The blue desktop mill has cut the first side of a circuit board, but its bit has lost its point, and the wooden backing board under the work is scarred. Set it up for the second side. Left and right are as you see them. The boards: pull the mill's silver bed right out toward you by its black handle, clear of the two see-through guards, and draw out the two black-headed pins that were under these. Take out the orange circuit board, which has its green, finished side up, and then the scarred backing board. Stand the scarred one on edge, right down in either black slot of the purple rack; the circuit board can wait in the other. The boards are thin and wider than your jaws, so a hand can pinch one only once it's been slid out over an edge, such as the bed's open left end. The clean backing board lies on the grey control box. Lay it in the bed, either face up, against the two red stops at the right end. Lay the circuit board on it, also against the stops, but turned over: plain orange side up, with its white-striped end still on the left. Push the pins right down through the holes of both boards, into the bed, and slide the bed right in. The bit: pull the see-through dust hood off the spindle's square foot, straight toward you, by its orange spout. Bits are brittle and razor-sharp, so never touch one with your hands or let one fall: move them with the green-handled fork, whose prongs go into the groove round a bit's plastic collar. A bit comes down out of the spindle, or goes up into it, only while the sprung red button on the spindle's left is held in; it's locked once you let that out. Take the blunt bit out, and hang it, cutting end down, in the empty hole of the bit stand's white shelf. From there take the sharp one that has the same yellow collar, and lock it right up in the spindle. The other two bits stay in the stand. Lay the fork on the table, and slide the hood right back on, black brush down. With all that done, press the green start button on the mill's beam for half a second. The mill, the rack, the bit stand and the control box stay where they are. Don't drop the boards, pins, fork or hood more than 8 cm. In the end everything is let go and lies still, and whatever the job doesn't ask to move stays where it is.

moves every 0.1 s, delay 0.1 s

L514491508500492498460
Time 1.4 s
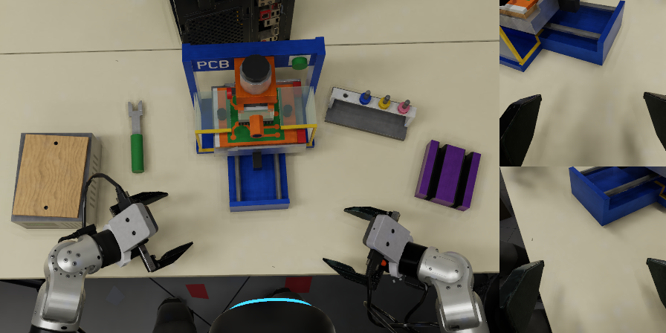C574 R534725281417541538544504590082e573696221 L471719290577548543545507411082e433699225

L528481516501484496460
L538479518501481495464
L537484516500481496483
L525493510499487498494
L524503510498487498500
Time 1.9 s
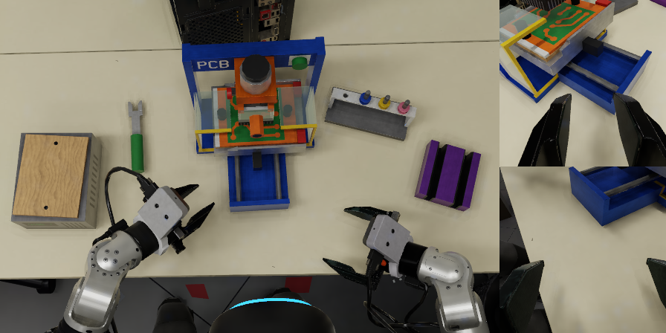C574 R534725281417541538544504590082e573696221 L482711298567542562566507425033e439705230

L525510513499486498500
L527510513500487498500
L520511511500490500500
L516511509500492500500
L514509507500494500500
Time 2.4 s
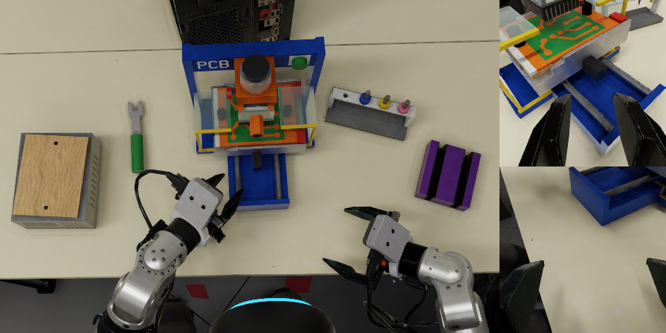C574 R534725281417541538544504590082e573696221 L492714303555540573579502439033e450712235

L513506506501496500500
L512504505501497500500
L511503504501497500500
L510502503501498499500
L510502503502498499500
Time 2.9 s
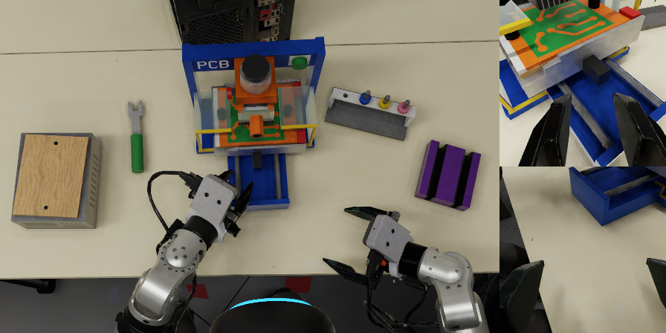C574 R534725281417541538544504590082e573696221 L495718306549540578584502446033e456714235

L511502503502498499500
L510501502
L507499500
L506498499
L506497499
